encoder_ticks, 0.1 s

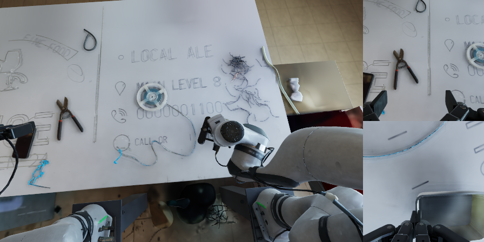R joints 32 4 1 -159 -29 164 -5, 327 -202 53, 13 -7 -99, 90 -42 15, 4. L joints 7 -64 4 -162 -1 128 10, 354 479 405, 52 1 -86, 1 -100 0, 89. Camera 169 -7 930, 29 -2 -96, -8 -100 0
2410,2091,2061,242,1716,3918,1996,4,2133,1320,2099,204,2033,3509,2160,89

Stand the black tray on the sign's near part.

2410,2103,2051,240,1679,3941,2025,0,2133,1320,2099,204,2033,3509,2160,89
